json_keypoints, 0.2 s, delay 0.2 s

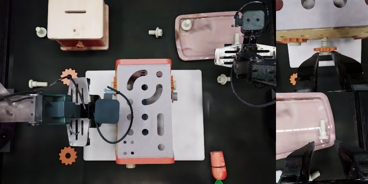R 206 -286 44, 49 -23 -84, -5 -97 24, 44. L 21 106 100, 2 -41 -91, -100 -2 -1, 23. Camera 1 4 698, 12 1 -99, 0 -100 -1
{"right": {"points": [147.4, -258.0, 145.2, 207.5, -254.8, 36.6, 204.1, -316.5, 51.5]}, "left": {"points": [18.5, 154.9, 209.2, -0.9, 105.4, 99.5, 42.5, 106.0, 100.1]}}

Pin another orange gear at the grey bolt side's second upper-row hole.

{"right": {"points": [154.1, -261.3, 132.4, 214.3, -258.9, 24.0, 210.4, -319.6, 38.6]}, "left": {"points": [18.7, 134.3, 213.2, 10.8, 90.8, 101.2, 30.8, 91.1, 101.4]}}
